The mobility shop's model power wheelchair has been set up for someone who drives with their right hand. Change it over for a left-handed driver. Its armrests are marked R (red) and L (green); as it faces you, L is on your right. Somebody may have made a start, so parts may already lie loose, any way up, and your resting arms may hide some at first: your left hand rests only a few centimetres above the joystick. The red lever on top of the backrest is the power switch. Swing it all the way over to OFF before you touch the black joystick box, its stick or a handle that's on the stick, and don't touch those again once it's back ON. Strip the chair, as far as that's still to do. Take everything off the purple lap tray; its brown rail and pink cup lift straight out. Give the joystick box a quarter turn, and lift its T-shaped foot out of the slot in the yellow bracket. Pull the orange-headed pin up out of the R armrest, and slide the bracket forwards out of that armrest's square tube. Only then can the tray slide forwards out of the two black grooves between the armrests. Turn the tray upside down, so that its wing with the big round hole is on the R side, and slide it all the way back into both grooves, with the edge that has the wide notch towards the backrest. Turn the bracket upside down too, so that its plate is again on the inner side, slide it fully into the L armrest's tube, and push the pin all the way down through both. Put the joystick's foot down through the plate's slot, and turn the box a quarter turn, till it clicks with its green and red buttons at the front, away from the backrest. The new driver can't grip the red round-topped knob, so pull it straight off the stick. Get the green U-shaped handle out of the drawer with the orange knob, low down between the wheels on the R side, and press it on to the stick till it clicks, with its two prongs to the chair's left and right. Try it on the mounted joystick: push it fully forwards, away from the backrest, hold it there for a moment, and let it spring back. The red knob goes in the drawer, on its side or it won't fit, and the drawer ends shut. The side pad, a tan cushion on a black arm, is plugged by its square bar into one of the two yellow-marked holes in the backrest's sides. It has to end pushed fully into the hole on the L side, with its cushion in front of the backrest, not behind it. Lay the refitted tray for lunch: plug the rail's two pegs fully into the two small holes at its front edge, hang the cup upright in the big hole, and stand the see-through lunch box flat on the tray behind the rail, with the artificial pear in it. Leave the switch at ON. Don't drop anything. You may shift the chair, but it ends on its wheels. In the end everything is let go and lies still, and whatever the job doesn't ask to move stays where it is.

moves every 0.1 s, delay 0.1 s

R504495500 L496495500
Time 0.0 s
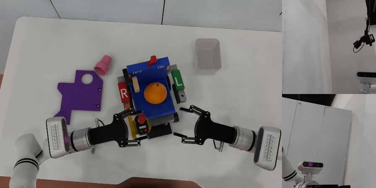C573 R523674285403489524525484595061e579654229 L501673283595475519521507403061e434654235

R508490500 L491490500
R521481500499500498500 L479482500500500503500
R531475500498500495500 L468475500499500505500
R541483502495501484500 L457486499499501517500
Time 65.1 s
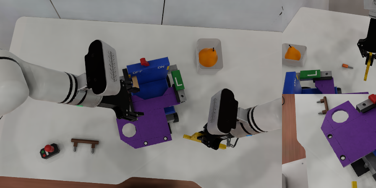C573 R538690280459591497529516594008e610614246 L498661295561579509516500401057e416626259

R456469522488538510492 L502499501
R456469522487537511492
R457469522486536512492
R458470521485534513492e484508512
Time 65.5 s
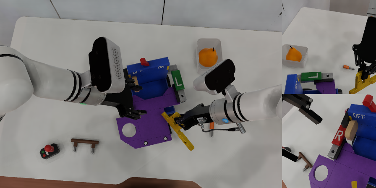C573 R521678289447584508572540557008e606614251 L499660295560579510516500401057e417625260

R459471520485531513492e483510512
R470481513489522509492
R481487509494513506492
R491493505497506504492
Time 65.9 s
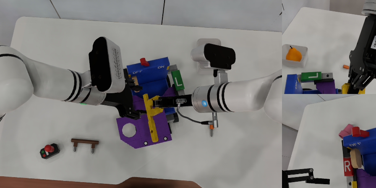C573 R507669296439578515579559516008e601616255 L499660295560579510516500401057e417625260

R496496502
R499499501
hold
hold
R499498501
R499498501
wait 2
L507508500
L513516500
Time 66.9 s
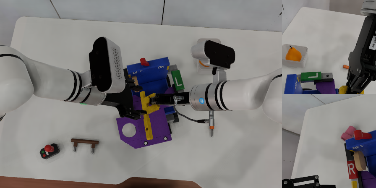C573 R506667297438576516578561512008e600616256 L500661295560579510516500401057e418626260

L515518500
L514517502
L511513502
L508509501
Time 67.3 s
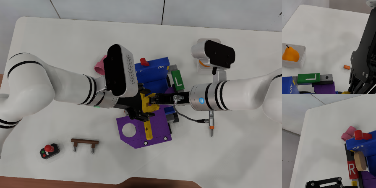C573 R506667297437576516578561512008e600616256 L505668296560579509516500401057e421629259

L504504501
hold
L500500501500500500460
L500500500500500500460
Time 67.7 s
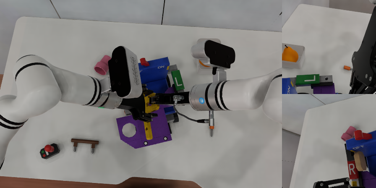C573 R506667297437576516578561512008e600616256 L506670296560579509516500401051e422630259

L500499500500500499460
L500499500500500499460
L500499500500500500460
L500499500500500500460
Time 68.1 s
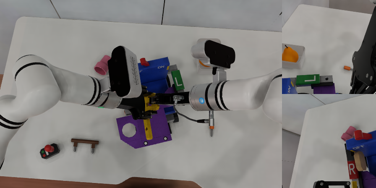C573 R506667297437576516578561512008e600616256 L506670296560579509516500401044e422630259

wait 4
R500500500500500500514
R500500500500500500509
R500501500500500499507
hold
hold
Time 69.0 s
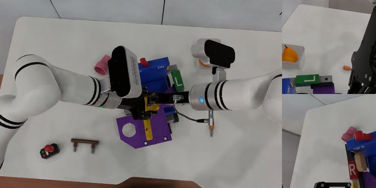C573 R505667298437576516578561512016e600616256 L506669296560579509515499401044e422630259

R501502499
R501502499
hold
R504497499
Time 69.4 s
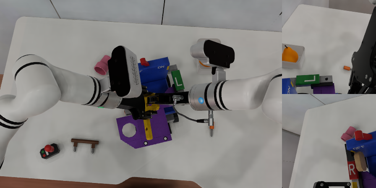C573 R506667297438577516578561512016e600616256 L506669296560579509516499401044e422630259

R506493498
R512485498 L500504500504505501490
R517481497 L500508500508510503490
R515485498 L504512498515521507490
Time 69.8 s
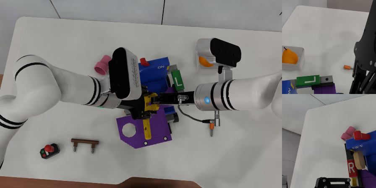C573 R509663296438577516578561512016e602614255 L506670296560580509510504401044e422630259

R511490498 L507514496521531509490
R512499495499500501500 L512510493522535510490
R516505493 L515506492523537510490
R530515485496501502500 L519502491523539510490
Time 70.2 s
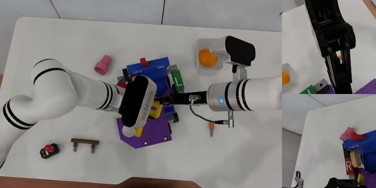C573 R514660295437576516578561512016e606612251 L509675294553584509463532413044e425628262

R541519479495501503500 L518502490522539510490
R549525475493503503500 L519501490521540510490
R550525473492502503500 L519501490520540510490
R551526473492502503500 L520500489519541510490
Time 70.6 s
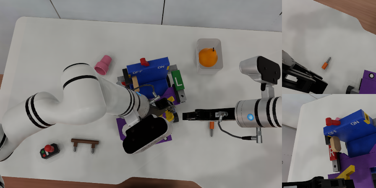C573 R530668285434574511575565509016e615617236 L516676290546589508418545464044e432622267

R551525474492503504500e510513457 L520501489519541510490
R549524474492503503500e506511462 L520503489518542510490
R545523473492502503500 L519505489516542510490
R531516481495502503500 L518509489515542509490e529493504
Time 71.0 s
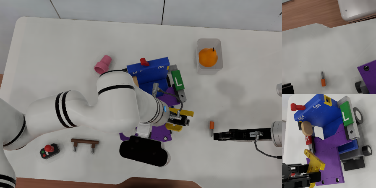C573 R550678275431572505572569501016e619621220 L523677286537592507412533533044e442615272

R520510488496502502500 L518513489514543509490e529496501
R508503494 L515526490513541510490
R503501498 L514535491512540509490
L508544494508531507490
